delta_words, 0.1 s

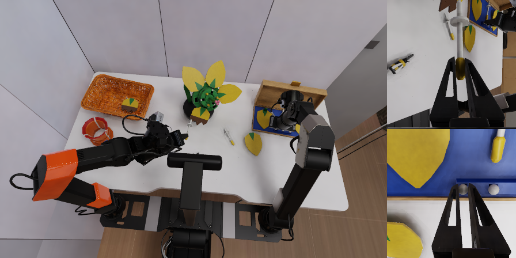R 389 859 455, 6 97 23, 98 -1 -20, 10. L -19 680 327, 63 55 54, 68 -73 -6, 9. Camera 889, 1 89 46, 100 -1 0

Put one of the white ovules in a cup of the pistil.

R left 1 up 16 near 1 tipaway 0 close 6 L left 41 down 22 near 18 tipaway 8 cw 13 tipleft 10 close 9
